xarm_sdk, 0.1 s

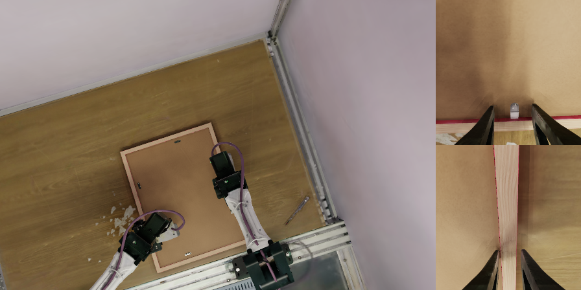R 285 -277 33, -1 -1 -100, 0 -100 1, 13. L 204 24 30, 0 2 -100, -100 -3 0, 26. Camera 331 -248 1233, 8 -2 -100, -29 -96 0
right.set_servo_cartesian([285.4, -276.9, 33.3, 179.3, 0.6, 0.0])
right.set_gripper_position(120)
left.set_servo_cartesian([204.3, 23.8, 29.8, 179.8, 1.1, -88.5])
left.set_gripper_position(247)

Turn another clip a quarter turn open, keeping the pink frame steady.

right.set_servo_cartesian([279.2, -274.8, 20.5, 179.1, 3.3, 0.5])
right.set_gripper_position(111)
left.set_servo_cartesian([201.7, 27.6, 15.0, 178.5, 3.3, -88.5])
left.set_gripper_position(251)
